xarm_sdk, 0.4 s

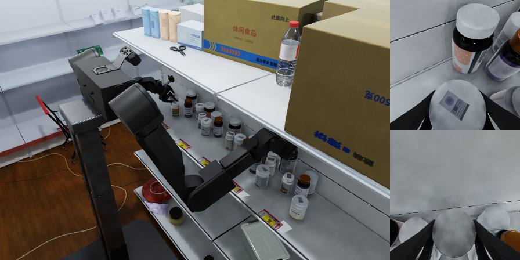R 541 -408 154, 80 -10 -59, -13 -99 0, 49. L 492 355 63, 69 -41 -60, -51 -86 1, 53. Camera -298 -921 870, 49 67 -56, 81 -59 0
right.set_servo_cartesian([540.8, -408.2, 153.7, 180.0, -53.7, -7.4])
right.set_gripper_position(417)
left.set_servo_cartesian([492.3, 355.4, 63.1, 179.0, -53.2, -29.7])
left.set_gripper_position(449)

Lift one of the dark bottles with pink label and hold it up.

right.set_servo_cartesian([540.7, -408.3, 153.6, 180.0, -53.6, -7.4])
right.set_gripper_position(61)
left.set_servo_cartesian([483.2, 353.9, 89.9, 179.0, -53.3, -29.6])
left.set_gripper_position(101)
